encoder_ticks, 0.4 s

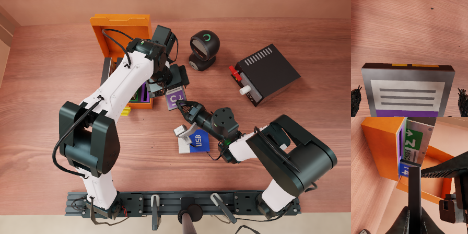R joints 35 109 25 74 -16 -107, 325 21 112, 64 75 -17, -7 28 96, 9. L joints -24 117 97 -61 14 -37, 379 44 122, 6 -29 -95, 21 -93 30, 91. Camera 58 28 787, 31 1 -95, -1 -100 -2
2441,3283,2330,2885,1870,836,9,1780,3378,3156,1357,2206,1628,91

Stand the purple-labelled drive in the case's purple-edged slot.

2443,3277,2331,2881,1874,841,0,1822,3324,3239,1223,2217,1662,91
